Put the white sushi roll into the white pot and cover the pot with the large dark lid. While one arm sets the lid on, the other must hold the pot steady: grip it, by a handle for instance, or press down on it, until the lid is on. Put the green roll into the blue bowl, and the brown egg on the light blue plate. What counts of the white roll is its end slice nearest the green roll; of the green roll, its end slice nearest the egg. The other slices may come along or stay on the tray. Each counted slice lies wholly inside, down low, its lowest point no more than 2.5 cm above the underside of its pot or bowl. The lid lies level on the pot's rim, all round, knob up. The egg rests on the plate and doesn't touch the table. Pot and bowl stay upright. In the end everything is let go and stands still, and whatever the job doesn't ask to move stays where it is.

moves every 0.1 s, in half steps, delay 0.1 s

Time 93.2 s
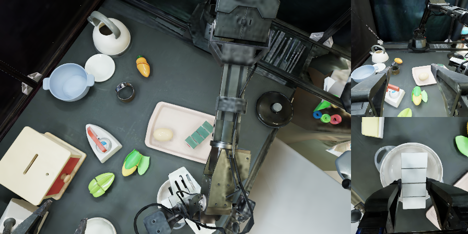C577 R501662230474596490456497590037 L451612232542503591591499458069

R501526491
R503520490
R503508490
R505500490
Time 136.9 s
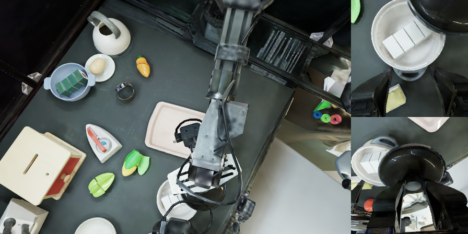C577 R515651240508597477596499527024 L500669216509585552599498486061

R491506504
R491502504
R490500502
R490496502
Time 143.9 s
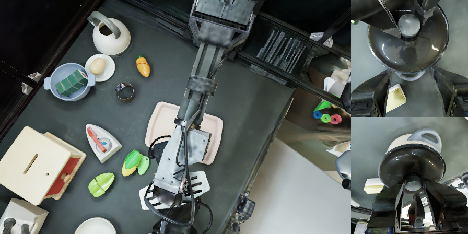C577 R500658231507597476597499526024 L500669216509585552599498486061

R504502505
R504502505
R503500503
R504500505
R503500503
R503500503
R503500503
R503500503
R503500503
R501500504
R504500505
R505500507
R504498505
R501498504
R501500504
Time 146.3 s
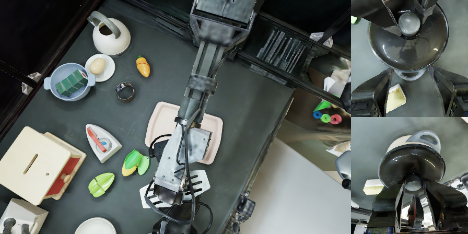C577 R500659232507597477597499526024 L500669217509585552599498485060

hold
R502498499500500500520
R500498500500500500520
R501498497498500501512
R500496496
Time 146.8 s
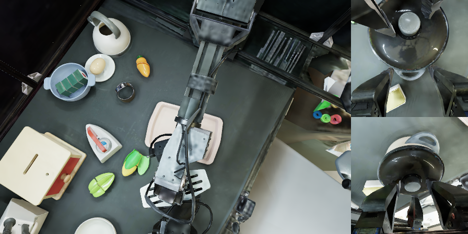C577 R500659232507597477597499526042 L500669216509585552599498486060

R500496496
R500498496
R502470506
R502442516
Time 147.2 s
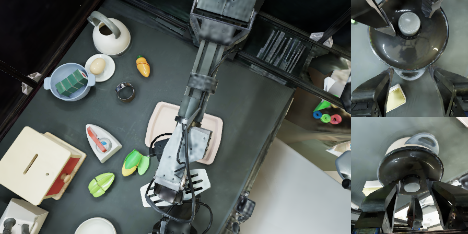C577 R500659233507597477597499526042 L500669216509585552599498486060

R501442515
R502442523498500501513
R504438533500500500513
R503434537498502501507
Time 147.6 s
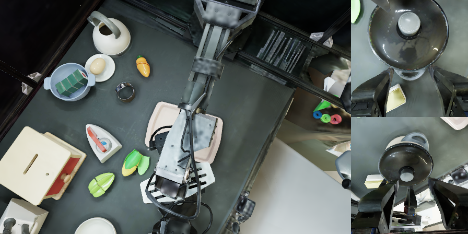C577 R502647237508597477596499527054 L500669216509585552599498486060

R498458522 L500500500500500500514
R495482508 L500500500500500500509
R494500500 L500500500500500500506
R493500498
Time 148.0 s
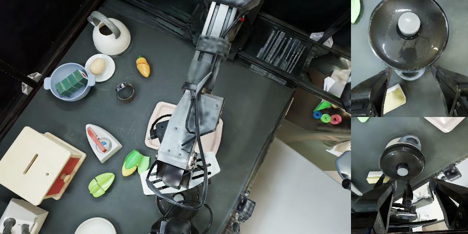C577 R503642240508597477596499527055 L500669216509585552599498486067

R493500498
R493500498
R493500498 L498478490
R492498496 L497460480
R492498496 L500454478
R492498496 L504454477
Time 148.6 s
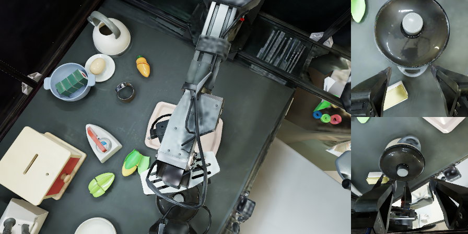C577 R503642241508597477596499527055 L499666215508585552599499487067

R492498496 L504458482499502498500
R492498496 L505462485
R494498496 L506468487
R494498496 L507472489500504496500
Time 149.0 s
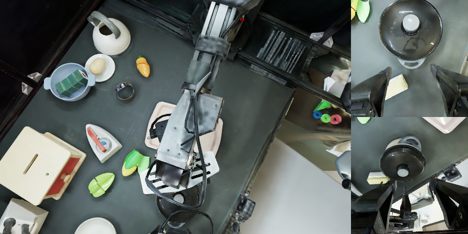C577 R502642241508597477596499527055 L498660213508585551599499486067

R496498495 L504476488
R496498495 L505476490
R496498495 L502480489
R496498495 L503480490
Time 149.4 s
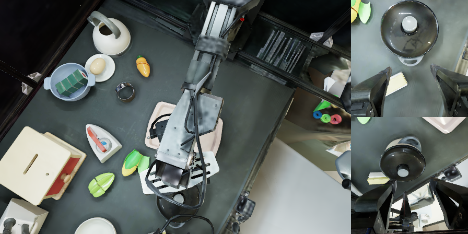C577 R502642241507597477596499526055 L498657211509585551599498485067

L505482492
L506486493
L507490495
L507492495
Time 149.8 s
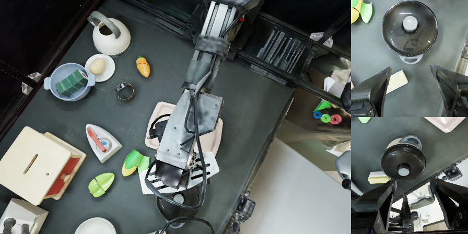C577 R502642240507597477597499526055 L498656211509585551599498485067

L507492495
L506492498
L506492498
L506492498
L506492498
L506492498
L506494498
R501504502 L505496496
R499504503 L502498499
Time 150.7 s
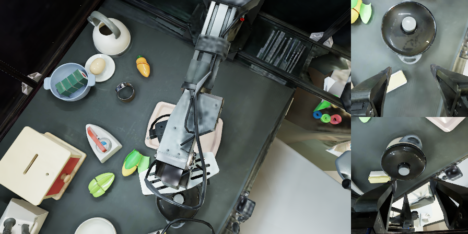C577 R502642240507597476597499526055 L499655210510585551599498485067

L502498499
hold
hold
hold
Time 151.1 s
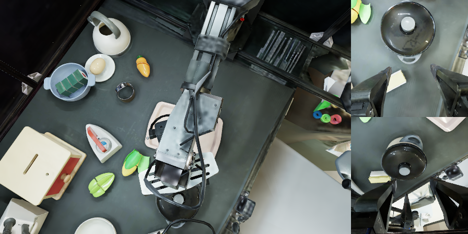C577 R502642240507597476597499526055 L499655210510585551599498485067

hold
hold
hold
hold
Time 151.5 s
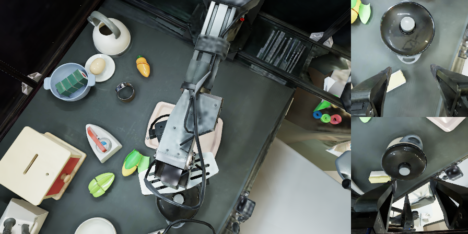C577 R502642240507597476597499526055 L499655210510585551599497484067

hold
hold
hold
hold
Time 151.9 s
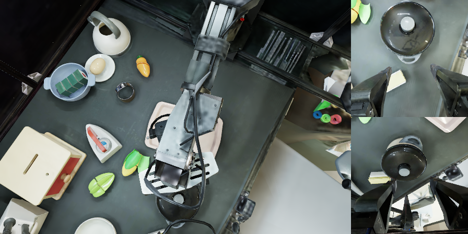C577 R502642240507597476597499526055 L499655210510585551599497485067

done
